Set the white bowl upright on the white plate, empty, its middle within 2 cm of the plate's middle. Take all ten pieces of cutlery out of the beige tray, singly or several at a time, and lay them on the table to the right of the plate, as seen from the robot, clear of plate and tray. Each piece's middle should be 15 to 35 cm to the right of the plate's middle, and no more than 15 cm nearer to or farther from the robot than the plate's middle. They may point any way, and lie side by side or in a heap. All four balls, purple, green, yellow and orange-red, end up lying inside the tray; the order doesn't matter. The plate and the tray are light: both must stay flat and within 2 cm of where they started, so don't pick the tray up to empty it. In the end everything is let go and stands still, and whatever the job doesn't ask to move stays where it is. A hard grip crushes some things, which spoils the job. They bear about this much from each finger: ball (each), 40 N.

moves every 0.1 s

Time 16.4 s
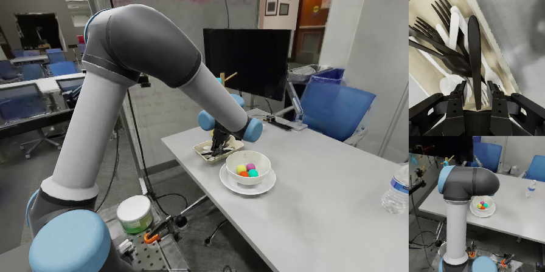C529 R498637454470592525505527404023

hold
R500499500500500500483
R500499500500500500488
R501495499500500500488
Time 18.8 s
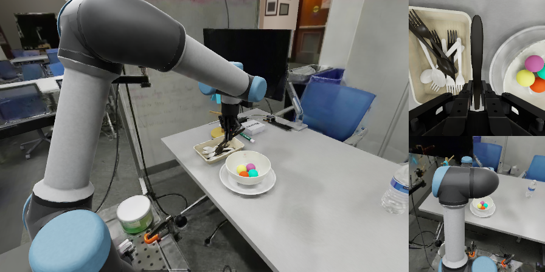C529 R515613444494600496553500415012

hold
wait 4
R503501497
R506501493
R516501482
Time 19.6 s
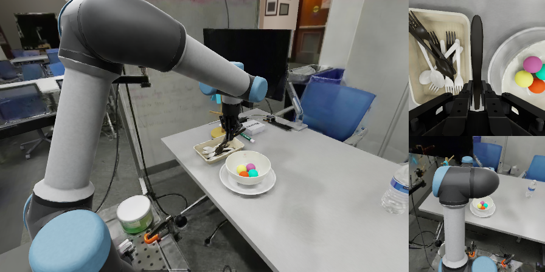C529 R516613444494600496553500415012

R525500471499500502490
R539500455498500503490
R551500442498500504490
R562500427496500506490
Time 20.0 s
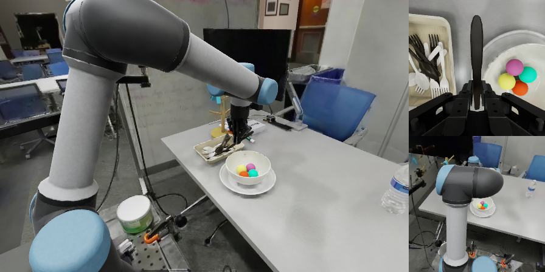C529 R525613435492600495553500415012

R571500417496500507490
R577500410495500508490
R580500407495500509490
R581500406495500508490
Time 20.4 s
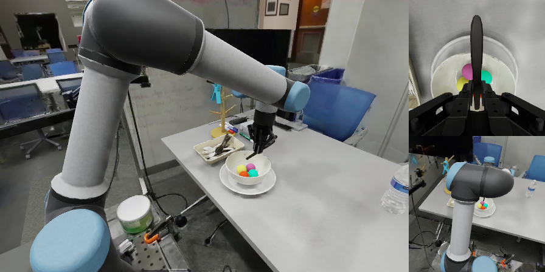C529 R543613414486599492553500415012

R580501407495500508490
R572508416496500507490
R564516425497500506490
R549535441498500504490
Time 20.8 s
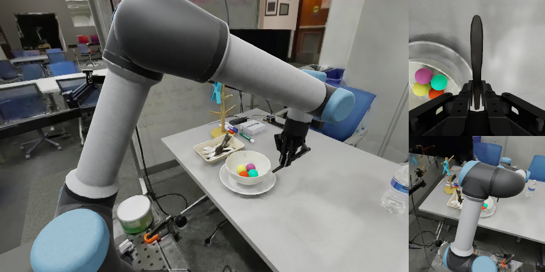C529 R560614393481598488553500415012

R537552455498500503490
R524564470
R515571480
R508564488
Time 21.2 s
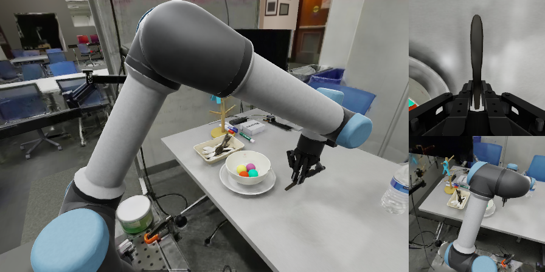C529 R568627385480597487553500415012

R503556493
R501541496
R499530498
R498519498500500500516
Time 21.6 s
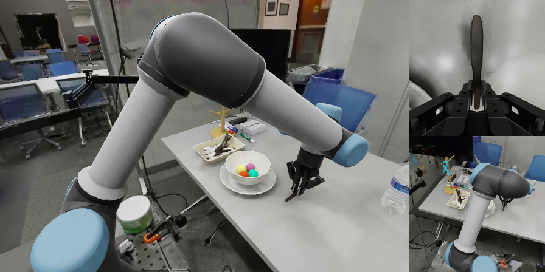C529 R569637384480597487553500415012

R498513499500500500516
R498508499500500501516
R498506499500500501516
R498505499500500501510
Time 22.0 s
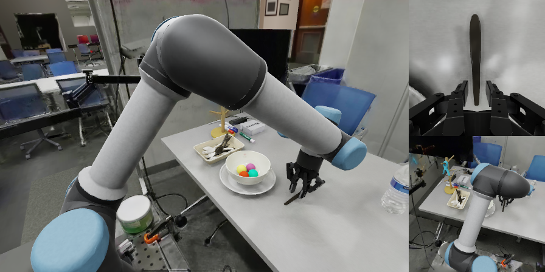C529 R569639384480597487553500415028

R498504499
R498504499
R499503500
R499502500
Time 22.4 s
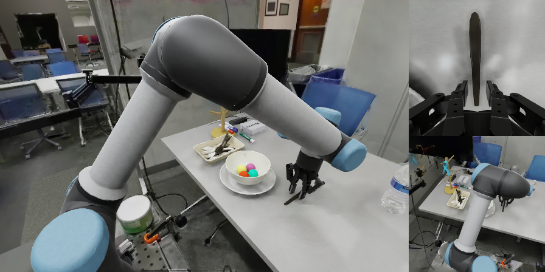C529 R568640383479597487553500415028

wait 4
R500494501
R500489501
R499475502
R499461503
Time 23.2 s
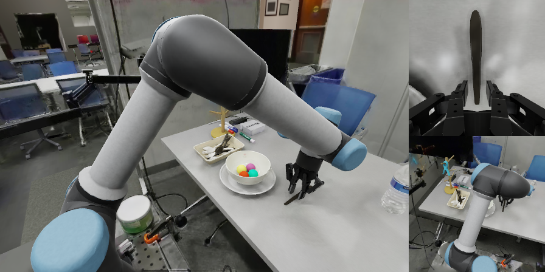C529 R568639383479597487553500415028

R495445510
R490434517
R478437533500498498492
R468443546501496496492
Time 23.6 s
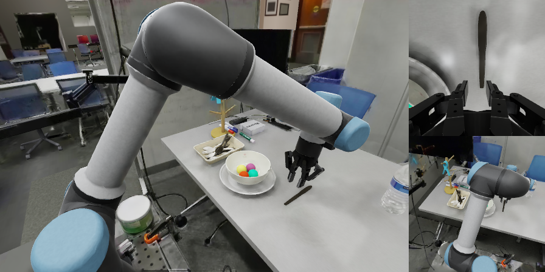C529 R565626387479597487553500415028

R455458564502492493492
R444472578502488491490
R435483588503483488500
R430490595504480485500
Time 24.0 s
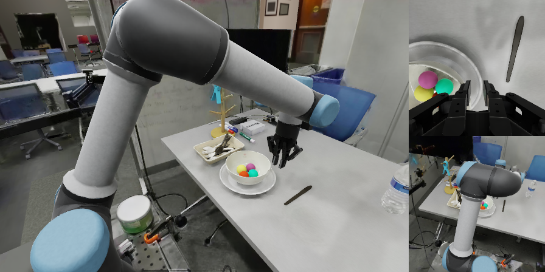C529 R554619404486598487560498420019

R427493598504477483500
R426494599505475481500
R425495600505474480500
R424495600505473480500
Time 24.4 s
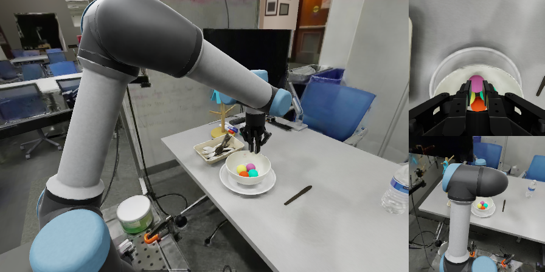C529 R537618427503599489574490434018

R424495600505474480500
R424495600505474481500
R428498594505477483500
R433501588504480485500
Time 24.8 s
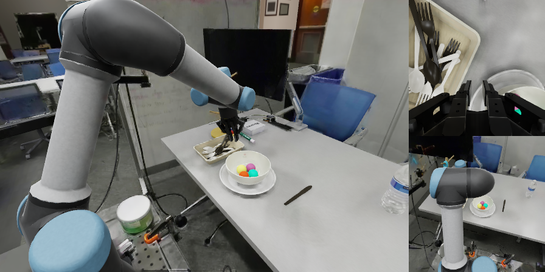C529 R519618451520598496584480450018

R445512575503484488500
R457521564503488491500
R470526547502492494500
R481527534502494495500
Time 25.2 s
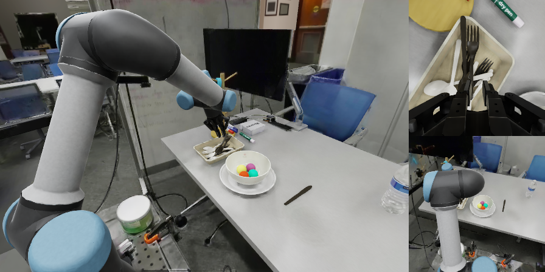C529 R508622467528596500588474459018

R489522522501496497500
R494516515501498498500
R496509509
R498504506
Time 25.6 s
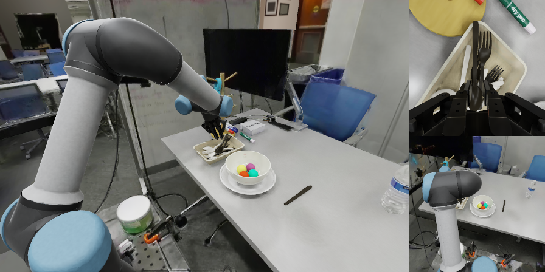C529 R507627470530595502588473461018

R498501504
R499499503
R499499503
R499498503
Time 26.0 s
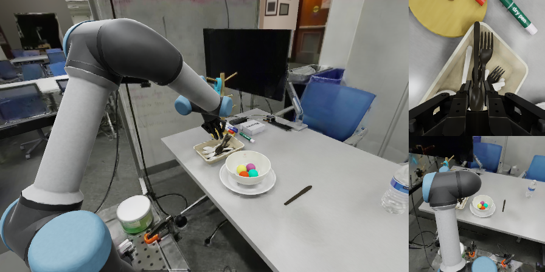C529 R506627471530595502588473461018

R499499502
hold
hold
hold
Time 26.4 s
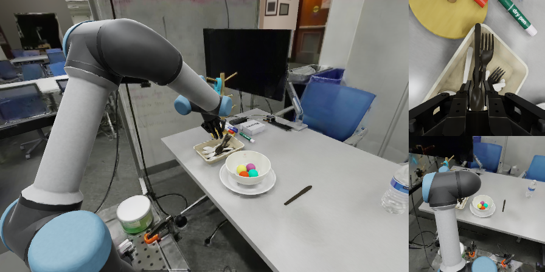C529 R506627471530595502588473461018

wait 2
R503503502
R505506504
R510512508
R513516511
R514518510
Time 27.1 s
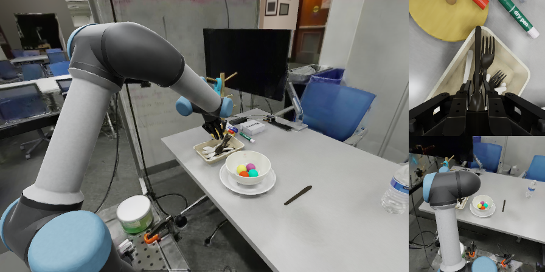C529 R508629473530595502588473461018

R513519508
R511519505
R510518503
R507516502
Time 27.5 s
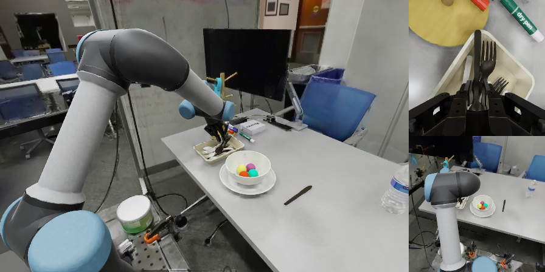C529 R510634475531595502588473461018

R504513501
R503509501
R502505500
R502503500
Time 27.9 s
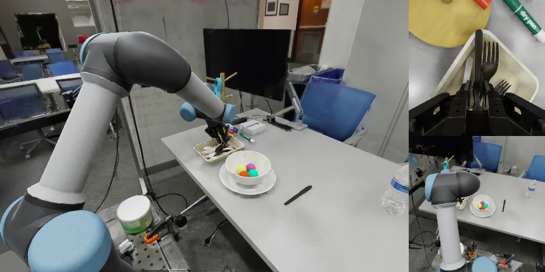C529 R510636475531595502588473461018

R502501500
hold
hold
hold
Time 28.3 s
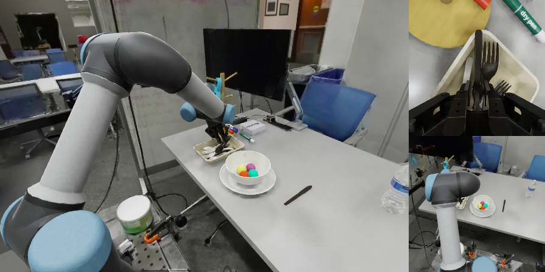C529 R511636475530595502588473461018

hold
hold
hold
hold
hold
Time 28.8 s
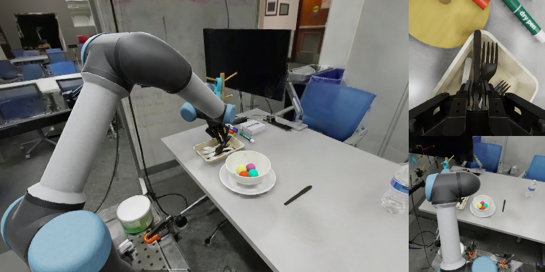C529 R511636475530595502588473461018

R499500499500500500482
R499500499500500500482
R499500500500500500482
hold
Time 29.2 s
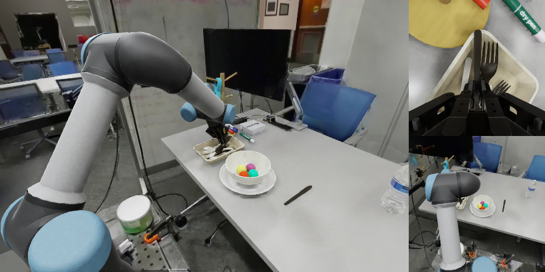C529 R511636475530595502588473461008

R499500500500500500492
R499500500500500500491
R499496500500500500491
R498491500
R496479499
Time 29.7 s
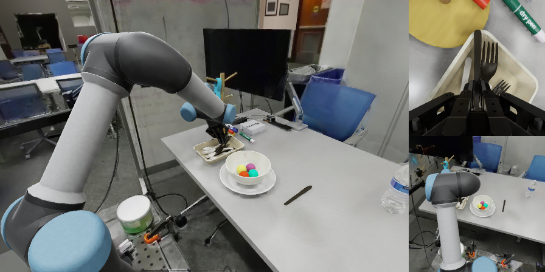C529 R511636475530595502588473461009

R495468498500501500491
R496455492501507503491
R497445487502513506491
R500448475504521510491
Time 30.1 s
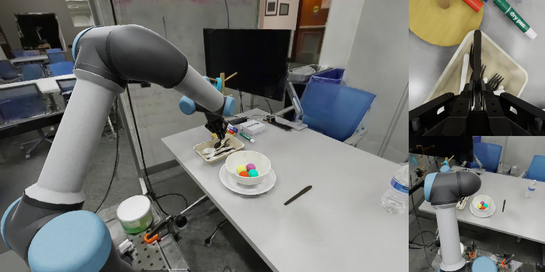C529 R510627473528596501587475456009

R505453464505527512491
R510466448506535515491
R514478435507540518491
R515487432507539517491
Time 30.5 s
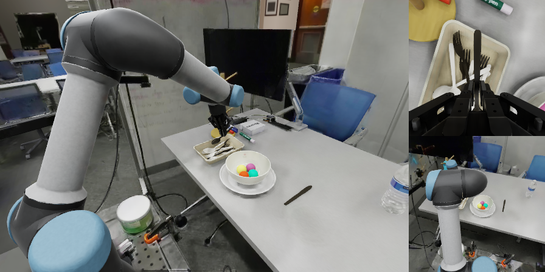C529 R512619462517599500574487434009

R515492433506535516491
R512495444505526512491
R510496455504519509491
R507497469502512505491
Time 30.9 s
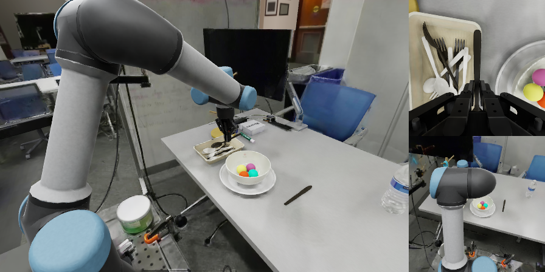C529 R515618448506600501557498418009

R505498479502507503491
R503498488501504502491
R502498493
R501498496
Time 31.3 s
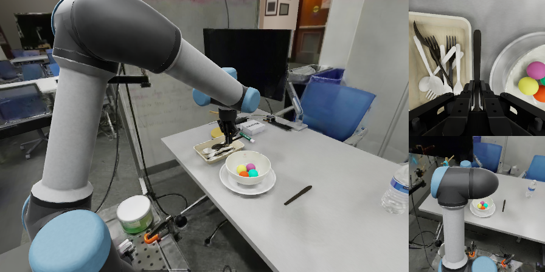C529 R515618444503600502553500415009

R501498498
R501498499
R501498499
hold
hold
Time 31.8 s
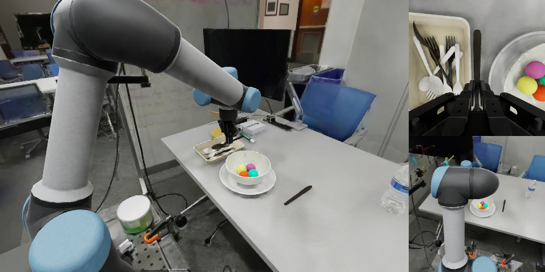C529 R516617444503600502553500415009

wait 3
R501500496
R502500491
R507500476
R511500464
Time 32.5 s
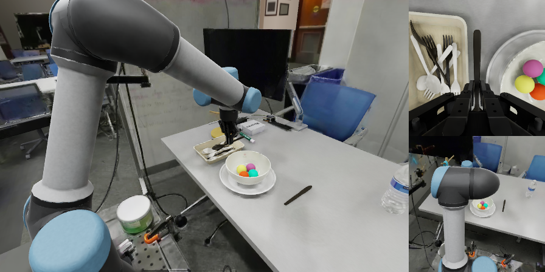C529 R516617441503600502553500415009

R517500443
R521500427
R526500409
R529500396
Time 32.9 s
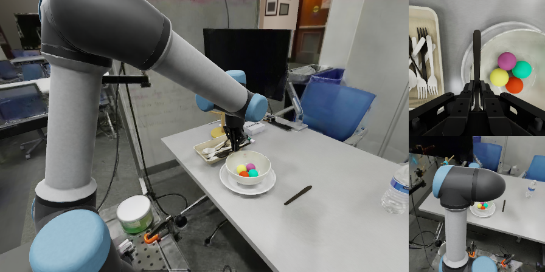C529 R521617425503600502553500415009

R532500387
R533500382
R533500381499500500491
R532500382
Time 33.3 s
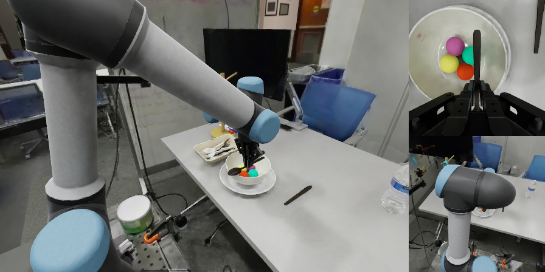C529 R528617401503600502553500415009

R529504392
R526508402
R521525423
R517540440
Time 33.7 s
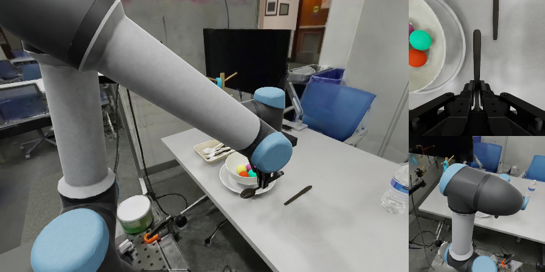C529 R535619373503600501553500415009

R513554460
R509563474
R506559485
R503552491
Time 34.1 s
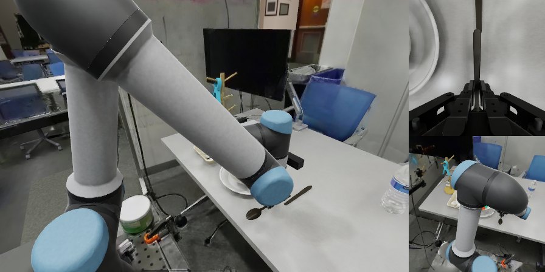C529 R538632366503600501553499415009

R501539495
R500528498
R500518499500500501517
R500511500500500501517
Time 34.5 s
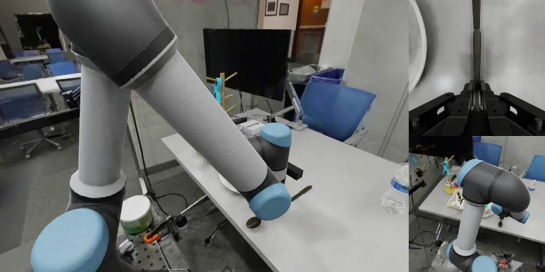C529 R538639365503600501552500415009

R500507500500500501517
R500504500500499501517
R500503500500499500510
hold
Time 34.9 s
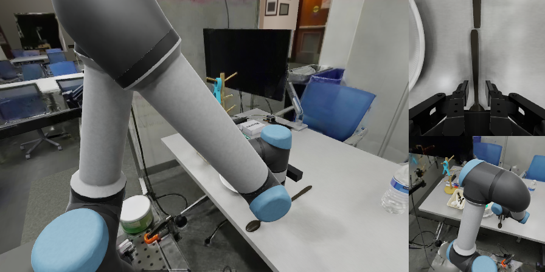C529 R538640365502600501553500415026

hold
hold
hold
hold
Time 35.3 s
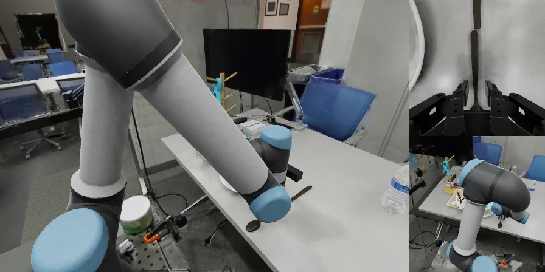C529 R538641365503600501553500415026

hold
R499494500
R499489501
R498473502
R498458503
R496442513
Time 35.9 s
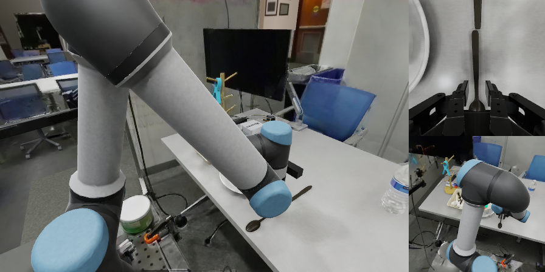C529 R538636365502600501553500415026

R493431522
R487436542501499499500
R481444559502497498500
R475461582504494496500
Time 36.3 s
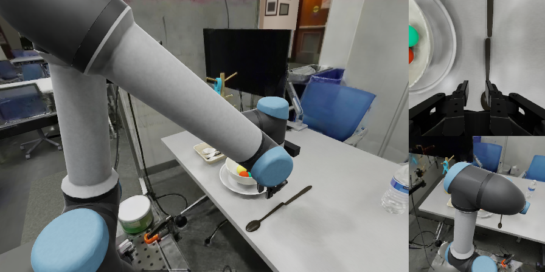C529 R535622373503600502554500416026

R469475600505491494500
R466485614507488492500
R463491622508486491500
R462495626510484490500
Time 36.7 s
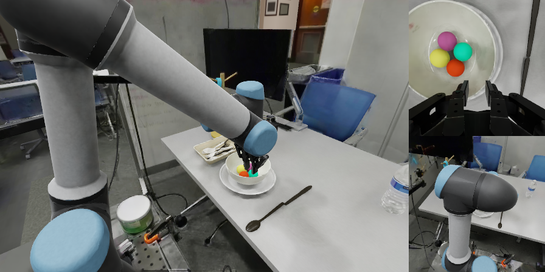C529 R528617398508599507561501421026

R461496628510483490500
R460497629511483490500
R460498630511483490500
R460499626510484490500
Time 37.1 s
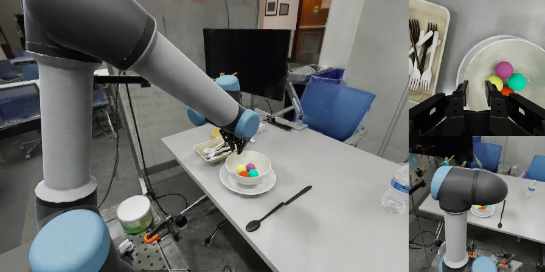C529 R519617429515597517572501430026

R461500621509485491500
R466510605507488493500
R471520590506491494500
R479526567504493496500
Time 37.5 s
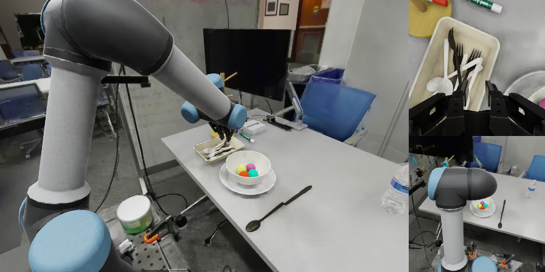C529 R512619455519595525579501439026

R485528549503496497500
R490523532502497498500
R493517520
R496511512
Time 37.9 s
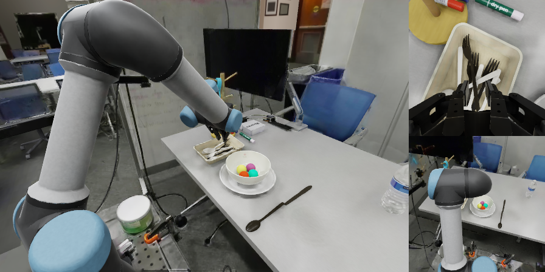C529 R509625463520594527581500441026

R497506507
R498502505
R499500503
R499499503
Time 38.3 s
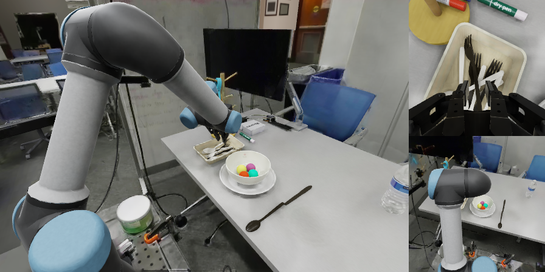C529 R509626464520594528581500441026

R499499502
hold
hold
hold
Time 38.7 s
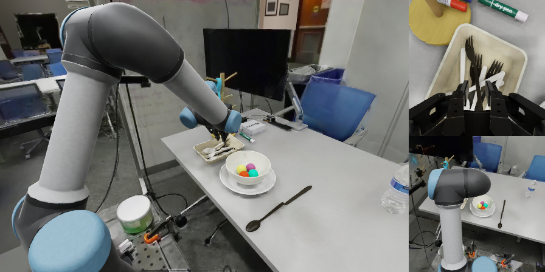C529 R508626465520594528581500441026

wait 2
R502503502500499500500
R504505504500497500500
R509513511500491500500
R513519517500485500500
R514525518500486500500
